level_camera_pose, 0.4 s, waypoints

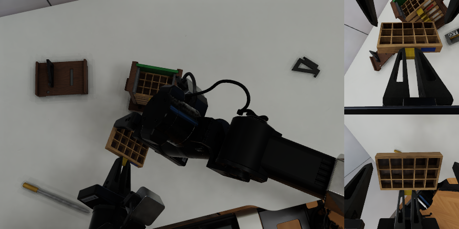R -55 653 91, -61 78 12, 70 60 -39, 96. L -86 649 41, 13 43 90, 68 62 -39, 13. Camera 839, 0 98 20, 100 0 0
R486663273439578512570560461096 L478662260513543590568562461013

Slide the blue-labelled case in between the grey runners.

R510667289433566533563575477096 L483674270518531593593527473000
